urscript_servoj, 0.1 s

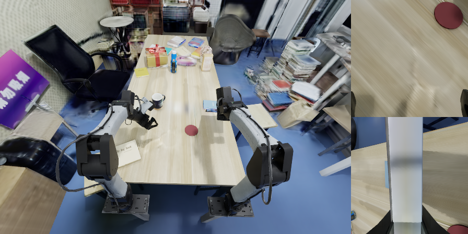R joints 10 93 82 -41 24 100, 433 -243 211, 62 -31 -72, -75 3 -66, 18. L joints 1 95 77 -47 32 34, 386 170 163, 36 -52 -77, -68 -72 16, 98. Camera -113 34 802, 64 -1 -77, 2 -100 3
servoj([0.1759, 1.6251, 1.4284, -0.7077, 0.4254, 1.7492]) # right
rq_move(209) # right
servoj([0.0245, 1.6602, 1.3420, -0.8251, 0.5549, 0.5970]) # left
rq_move(2) # left

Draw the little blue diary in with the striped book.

servoj([0.1512, 1.7770, 1.6259, -0.6809, 0.3953, 1.7203]) # right
rq_move(255) # right
rq_move(1) # left
